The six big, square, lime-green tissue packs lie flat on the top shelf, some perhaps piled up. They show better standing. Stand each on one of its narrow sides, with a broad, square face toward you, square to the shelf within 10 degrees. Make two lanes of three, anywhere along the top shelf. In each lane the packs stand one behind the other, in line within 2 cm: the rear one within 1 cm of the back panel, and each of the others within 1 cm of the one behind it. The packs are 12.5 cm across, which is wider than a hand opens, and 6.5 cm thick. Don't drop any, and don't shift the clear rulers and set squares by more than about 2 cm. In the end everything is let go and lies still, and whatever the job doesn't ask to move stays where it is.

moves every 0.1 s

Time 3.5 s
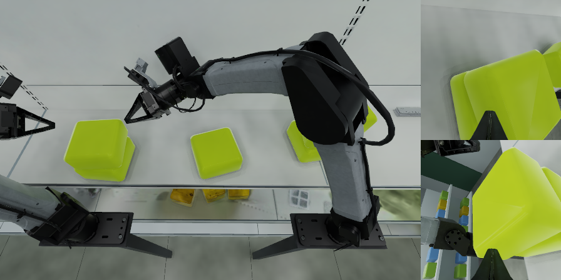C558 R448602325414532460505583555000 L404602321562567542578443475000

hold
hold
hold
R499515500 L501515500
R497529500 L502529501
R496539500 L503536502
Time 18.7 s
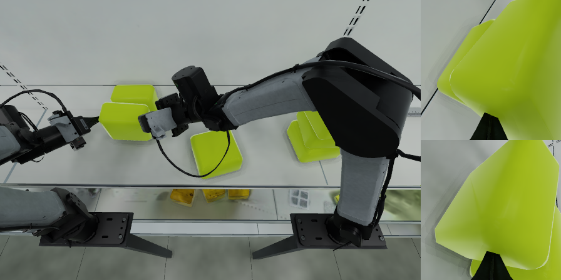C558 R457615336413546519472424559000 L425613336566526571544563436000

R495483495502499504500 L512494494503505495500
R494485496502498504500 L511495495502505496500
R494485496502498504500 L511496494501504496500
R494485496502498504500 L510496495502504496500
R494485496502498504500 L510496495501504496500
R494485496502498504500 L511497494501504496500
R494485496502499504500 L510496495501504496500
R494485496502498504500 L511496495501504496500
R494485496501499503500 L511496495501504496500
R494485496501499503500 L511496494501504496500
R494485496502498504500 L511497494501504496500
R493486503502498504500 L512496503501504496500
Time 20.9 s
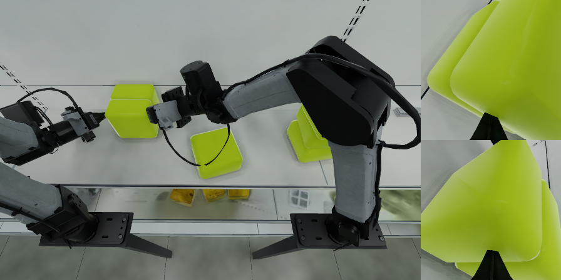C558 R459617345411541517475422557000 L426620345569521569545562436000

R510507518 L490500512
R514505510 L483494507
R519503504 L476491502504500503500
R520504500498502497500 L474484503504498506500
R521505498496502496500 L474478507505497509500
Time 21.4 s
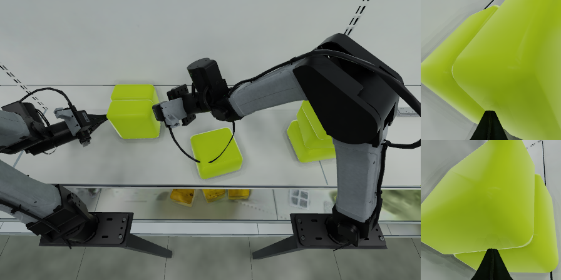C558 R462616346410541517475421556000 L425620342574522563548549427000

R522506499494502495500 L476471507502496510500
R525510499492502494500 L477468503498495510500
R529511498491503493500 L479466497494494511500
R531511496490503493500 L481467493491494512500
R537509494488502493500 L491467485485494512500
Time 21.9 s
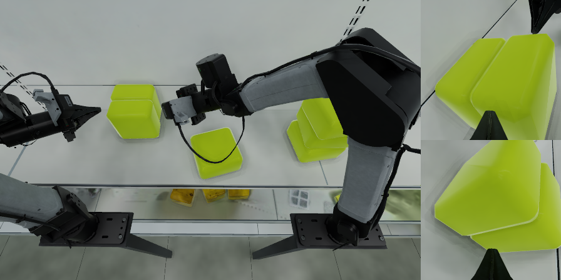C558 R470616344413548514470428563000 L425606337575528560551533420000

R542509493486502492500 L501467478480494511500
R544509492486502492500 L514476477476493511500
R543508491487502492500 L524486479473493509500
R540509490487501492500 L530497481468491505500
R538509490487501492500 L530503482465488503500
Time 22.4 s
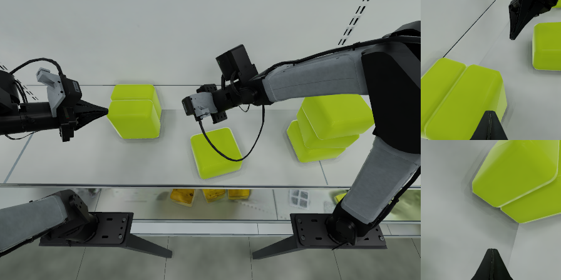C558 R486616341419559506465444575000 L440596326575547547547513413000

R537509490488501493500 L529507484464486502500
R536508490488501493500 L529508484464484502500
R537508490488501493500 L528509486465482502500
R537508490488501493500 L529508488466481503500
R537507491489501494500 L531510490465480503500
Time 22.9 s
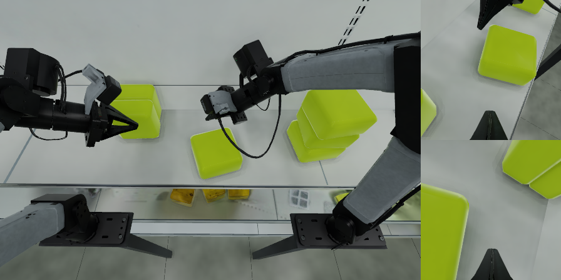C558 R500618337426567497461461584000 L460597315576560525547476415000

R537505491489500494500 L532512493465480503500
R540504490488500494500 L534523502464479503500
R541502491488500493500 L536534510463479503500
R538498495490500494500 L528546517463480504500
R535495497492500495500 L519555520463481505500
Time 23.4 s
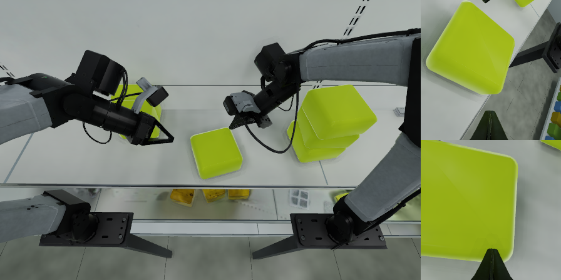C558 R517620332434574483459484590000 L478608314575566502554440440000

R528496499494499497500 L510545520471484504500
R523497500495499498500 L507534517478488502500
R513498502 L503517512488491501500
R507500502 L500507510495493501500
R504502502 L497501510500495502500
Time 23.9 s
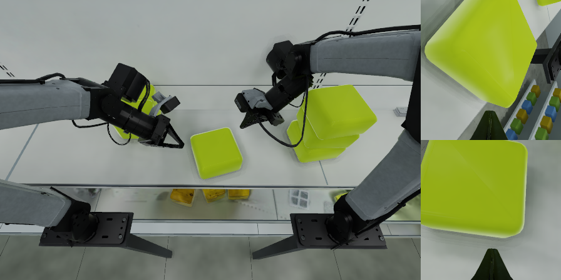C558 R523618331436574481458487590000 L482618316575566491559428462000

R503502501 L496502510502496502500
R503502501497501499500 L496502510502496503500
R503502501497502499500 L496502510502496503500
R503503502 L496503510502496503500
R502504501 L496503509503497503500
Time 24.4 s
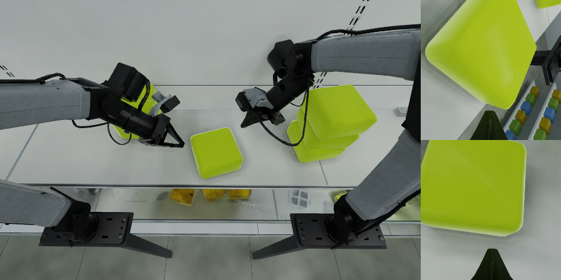C558 R523618332436574481458488590000 L482618317575566493559428463000

R501504500 L496502507502498503500
R500503499 L497502505
L498500504
L499499503
L500498503
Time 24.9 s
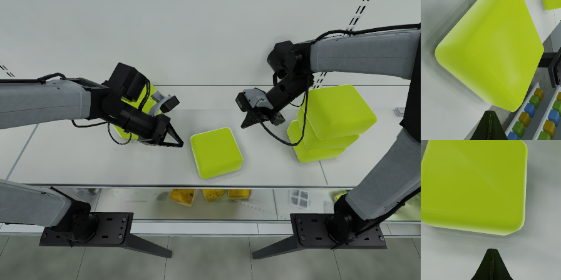C558 R523618332436574480459489590000 L481619318573568494562430463000

L500498503
L500497502
L501497502
L501497502
L501497502
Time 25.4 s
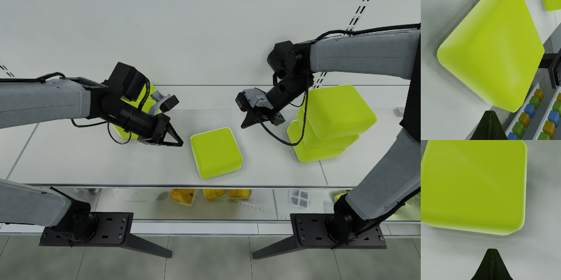C558 R523619332436574480459489591000 L481619318573568495562430464000

L501498501
hold
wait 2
R499514499 L502514501
R497528499 L503528502
R497538495 L503538499
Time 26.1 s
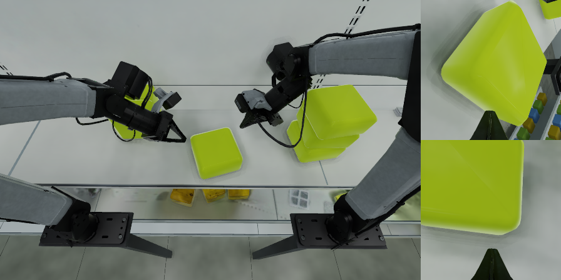C558 R523622333435574482459486590000 L483622322575566498560431460000

R498542492496500499500 L500544491495500501500
R493534490496500498500 L505536489494500502500
R487525489497500498500 L511527490494500502500
R480513487 L518516493495500502500
R476507483497500498500 L523510497495500502500
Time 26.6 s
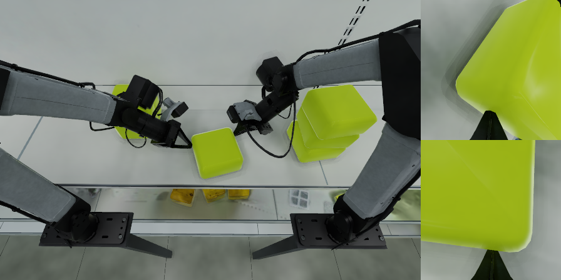C558 R518631333436575483460487591000 L486632323574567496561431462000

R482504483496501498500 L519503499496499502500
R483501482496499500500 L519496502
R484498481496497502500 L517493501
R484497481497496504500 L517492502502502497500
R484495481498495505500 L517489501502503496500
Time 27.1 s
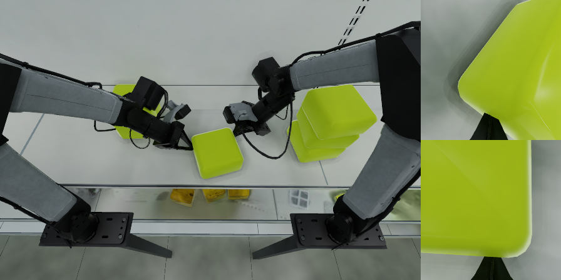C558 R518632333439578485464490593000 L487634323571570495565432466000

R484493481498494505500 L517486501502503496500
R483486479498494505500 L517478499502503496500
R483478477498494505500 L517469497502503496500
R483471475500494507500 L517462496505503495500
R482464478504493510500 L518455498510503494500
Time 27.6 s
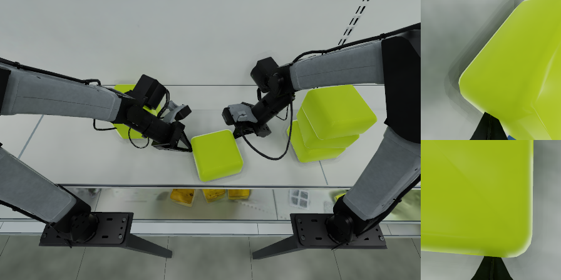C558 R518630331441579483463492593000 L486631321568573493568434468000

R482457478509493513500 L516449498515504494500
R482455473511491515500 L514446493517505495500
R475450469516490518500 L506441491522505496500
R468446468520488520500 L499438491526505497500
R456449467521487520500 L487442492530506497500
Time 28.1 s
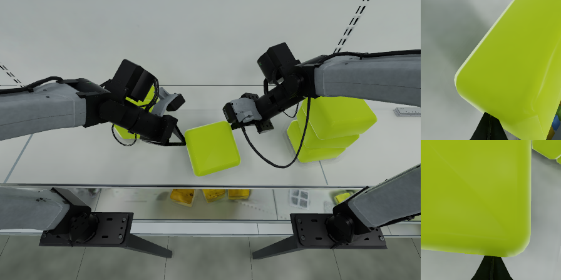C558 R513614328432573500462464585000 L482615318564576508571445456000

R447454466520487520500 L478449493531508498500
R438466466519486519500 L470463495531509498500
R434476464517486517500 L467475496530511497500
R434485463515484515500 L467487495529512497500
R435491462515483514500 L469493494527514498500
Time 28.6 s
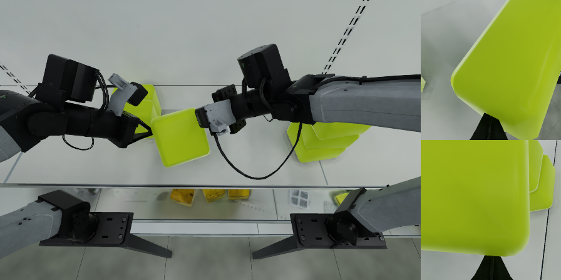C558 R493603329420556523468428562000 L462605318558573537575471441000

R437497461513481512500 L475498493524514498500
R440499460513481510500 L481500491522516497500
R445498459513481509500 L487500490520517496500
R448496459514480508500 L491499489520518494500
R452495461514480507500 L496497490519519493500
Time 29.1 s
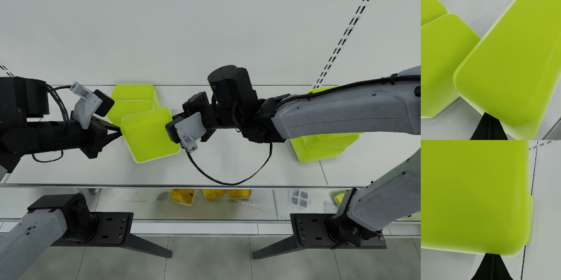C558 R476605328414543528472415544000 L444606319551566555577493436000

R454495463515481507500 L499496489519519492500
R457494468515483507500 L500496490519519491500
R460494472516485508500 L501497491519519490500
R462494476516486508500 L501499493519519490500
R465494479517488507500 L501500494521518490500
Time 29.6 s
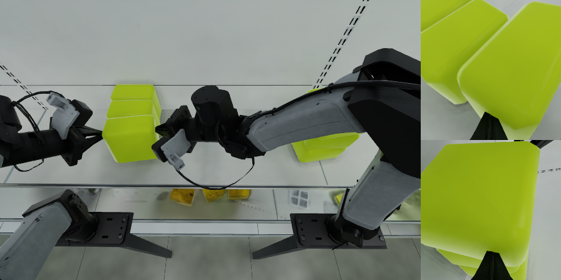C558 R464610323409534524472408526000 L432609318552561560573504432000

R468494481516489507500 L501500495522517490500
R470494484517491507500 L500500497523515492500
R475493487515493506500 L502499499523512493500
R478491488513494506500 L502497500521510495500
R483486490510495506500 L507494500517507495500
